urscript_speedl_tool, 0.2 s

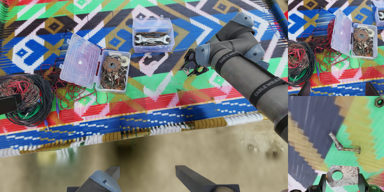R 234 693 354, -47 85 -24, 51 4 -86, 53. L -325 320 92, -3 88 48, 100 2 2, 88. Camera 743, 1 96 29, 100 -1 0

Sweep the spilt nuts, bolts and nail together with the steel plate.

speedl(in_tool([-0.070, 0.133, 0.059, -0.43, 0.10, -0.69]), a=5) # right
rq_move(153) # right
speedl(in_tool([0.000, 0.000, 0.000, 0.00, 0.00, 0.00]), a=5) # left
rq_move(0) # left
